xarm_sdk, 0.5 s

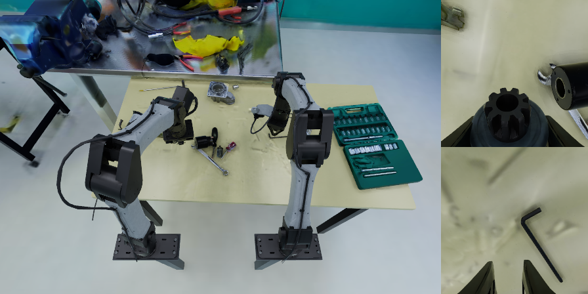R 419 -226 71, -8 2 -100, 91 -40 -8, 22. L 364 140 106, 25 8 -97, 19 -98 -3, 49. Camera -119 -14 845, 51 0 -86, 0 -100 -1
right.set_servo_cartesian([419.2, -226.3, 70.9, -175.4, 1.0, 66.3])
right.set_gripper_position(192)
left.set_servo_cartesian([363.9, 140.1, 105.7, -178.3, -14.9, 10.3])
left.set_gripper_position(427)

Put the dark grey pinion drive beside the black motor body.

right.set_servo_cartesian([410.4, -169.8, 96.3, -178.7, 0.9, 20.5])
right.set_gripper_position(250)
left.set_servo_cartesian([378.2, 271.1, 72.7, -179.2, -14.6, 19.1])
left.set_gripper_position(47)
